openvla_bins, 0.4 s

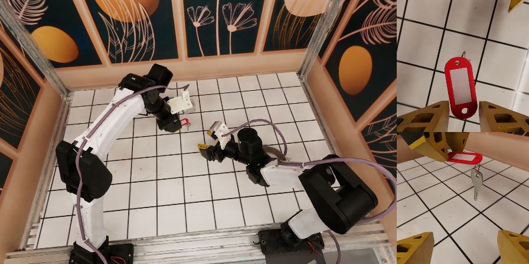R 24 28 837, -80 -29 53, 55 -70 45, 53. L -76 -29 828, 38 38 84, 34 79 -51, 21. Camera 860, -3 -54 -84

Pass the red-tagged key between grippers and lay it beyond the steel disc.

128 128 128 128 127 128 148 128 128 128 128 128 128 0
